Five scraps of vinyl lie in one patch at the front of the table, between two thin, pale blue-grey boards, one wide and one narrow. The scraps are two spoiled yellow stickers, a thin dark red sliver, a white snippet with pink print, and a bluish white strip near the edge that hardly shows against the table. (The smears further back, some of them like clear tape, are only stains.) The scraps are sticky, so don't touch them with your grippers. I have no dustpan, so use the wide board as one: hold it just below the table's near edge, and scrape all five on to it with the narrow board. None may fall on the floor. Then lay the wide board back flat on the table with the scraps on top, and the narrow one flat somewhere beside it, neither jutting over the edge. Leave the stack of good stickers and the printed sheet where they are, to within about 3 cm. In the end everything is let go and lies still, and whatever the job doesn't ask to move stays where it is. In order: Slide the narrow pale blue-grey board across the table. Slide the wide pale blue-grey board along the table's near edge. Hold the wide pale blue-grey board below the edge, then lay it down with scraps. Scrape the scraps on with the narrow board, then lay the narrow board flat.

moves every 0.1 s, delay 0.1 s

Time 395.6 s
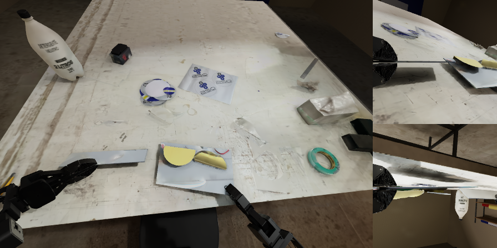C560 R541620260439506579490401499003e602550159 L429619278572534561505585447003e375527200

R500505499 L500506498
R500505498 L500506498501500500498
R500506497499499498498 L500506498502500500498
R500507496 L499507497
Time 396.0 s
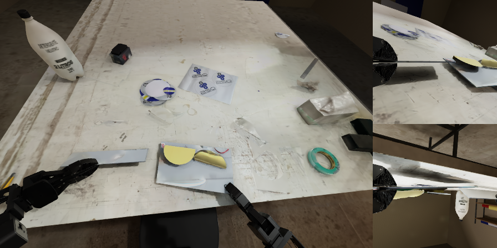C560 R541620261439506579489401499003e602551159 L429620278571532562505586449003e374527203

R500506496 L500505496
R500505496 L500503497
R499505496 L499502498
R499505496 L500502498
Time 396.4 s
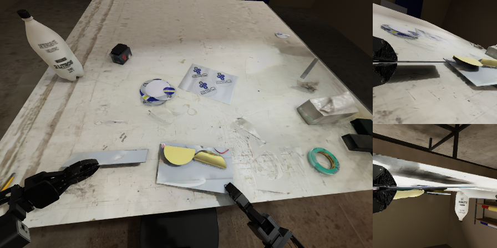C560 R541621261439506579489401499003e602551159 L430621278571532562505586450003e374527205

R500504497 L500502498
R500502498 L500502498
R500502498 L500501498
hold
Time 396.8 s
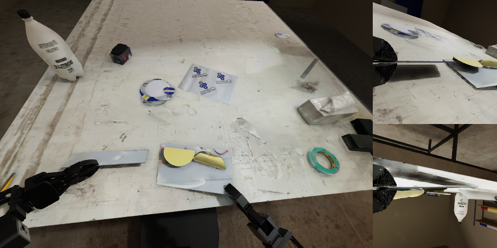C560 R541621260438507578488401500003e602551159 L429621277571532562505586450003e374527205

hold
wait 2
R500499500499500496514 L500504501498501500514
R499498500499500492509 L500507502495500500508
R499497500498500486514 L499504503491500499511
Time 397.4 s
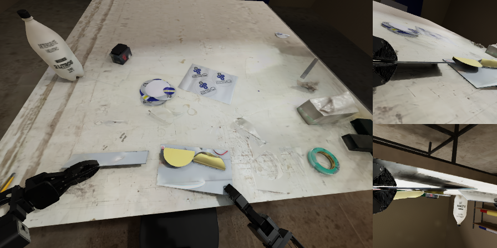C560 R541622260438511578484401501007e602549159 L430622278571534561505585448007e374527205

R500498501498500483509 L499501501487500499506
R500496501498501482513 L498497504487500499506
R499496501498501482510 L498496503487499498500
R500496501498501482508 L498498500489499499500
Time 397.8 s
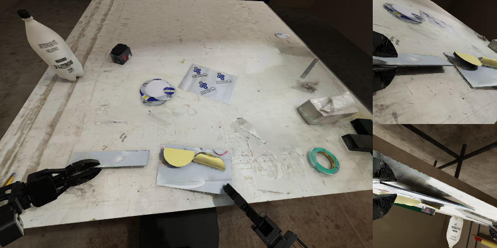C560 R541622260443529577460409504021e602543155 L430624277572544553506573432016e374527204

R502498501498501482505 L499499497490500499500
R506499500498501482500 L500498496495500499500
R508500500498500482500 L500498496
R510500499498500485500 L500500493
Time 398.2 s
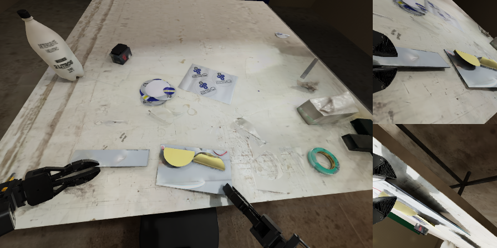C560 R542623260454546576436423507028e600537152 L430623275573549548507565424017e375527201

R512499500499501488500 L501499493
R512500499499501493500 L500495492500500500514
R510499500 L501491491500500500514
R509499500 L501489492501499500511
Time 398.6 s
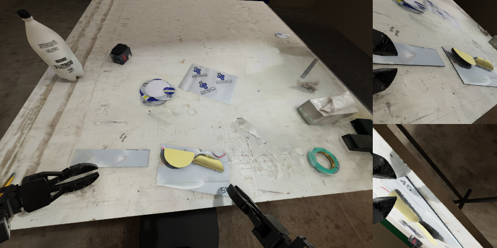C560 R546623259461553575426433509028e600534151 L430623271573549548506565424023e375528196

R508497499 L500487496501500500540
R508494499 L500485500500500499540
R508493499 L499483503500499499535
R508493500 L500484501501500500517
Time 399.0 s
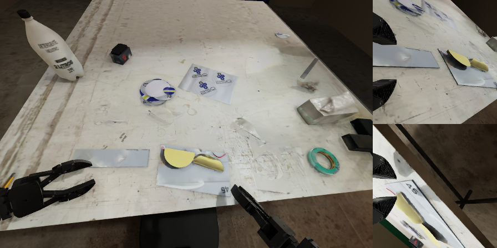C560 R549621259461553575426433509028e602531151 L430618270573549548507564424062e377528188

R506495500e507492503 L500488501501500500507
R514484499501500500540 L500482502501500500534
R523473497500500500540 L499476501500500500532
R520479497500500499540 L499482502501499500525
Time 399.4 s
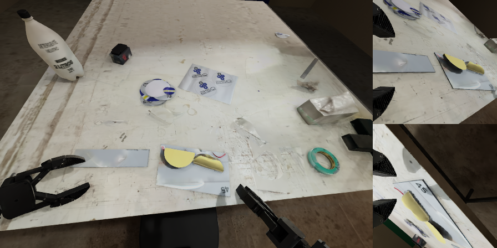C560 R554616258461553575427432509045e604526152 L430612269573549548506565424087e378527183

R511490498500500499540 L499493502501499500511
R506496499500500500540
R505495500500500500529
R504496500500500500516
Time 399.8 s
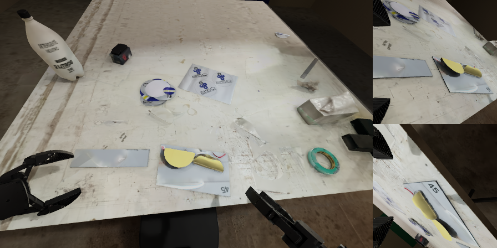C560 R558612258461553575426433509094e606518152 L430608270573549549507565424106e379526180

R504496500500500500506
R504496500
R504496500
R503496500
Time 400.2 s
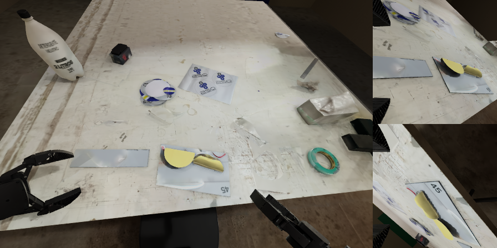C560 R559610257460553575427433509106e607515152 L430608270573549549507565424106e379526180

R504496501
R504496501
R504497500
R503497500
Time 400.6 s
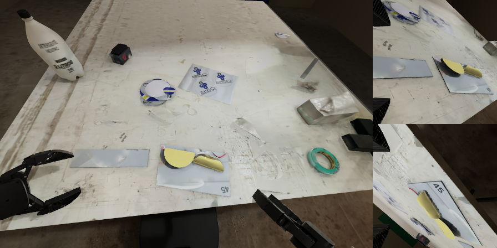C560 R560609257460553575427433509106e607513153 L430608270573549549507565424106e379526180

R504496500
R504496501e504493503
R504497501e504494504
hold
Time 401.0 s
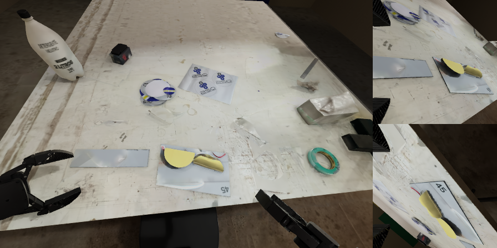C560 R561608257460553575427433509106e607512153 L430608270572549549507565424106e379526180

hold
hold
hold
hold
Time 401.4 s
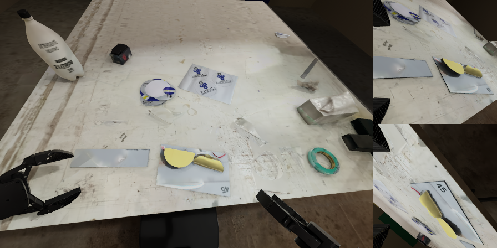C560 R562608257460553575427433509106e608511154 L430608270572549549507565424106e379526180

hold
hold
hold
hold
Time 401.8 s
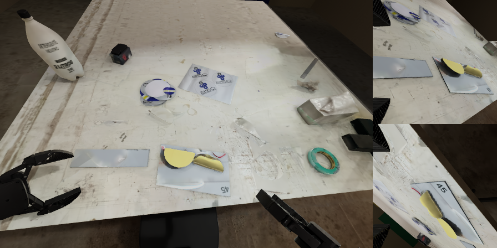C560 R562608257461553575426433509106e608511154 L430608270572549549507565424106e379526180

hold
hold
hold
hold
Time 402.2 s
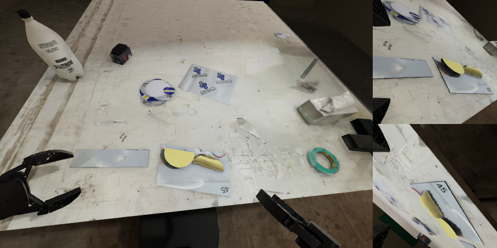C560 R562608257461553575426433509106e608511154 L430608270572549549507565424106e379526180

hold
hold
hold
hold
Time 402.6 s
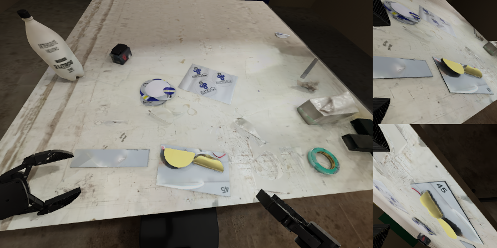C560 R562608257461553575426433509106e608511154 L430608270572549549507565424106e379526180

done
